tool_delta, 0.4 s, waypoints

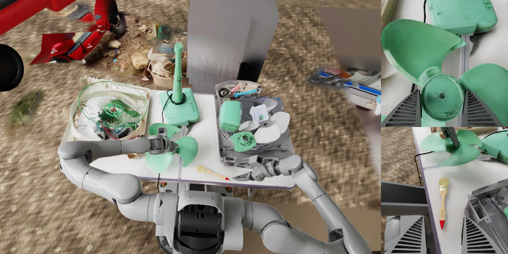R 263 1168 476, -61 76 22, 35 0 94, 68. L -100 1216 648, 11 89 43, 99 -15 5, 81. Camera 1293, 1 84 54, 100 -2 0

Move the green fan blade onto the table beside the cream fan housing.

R500500500500500500501 L497498509498496498459
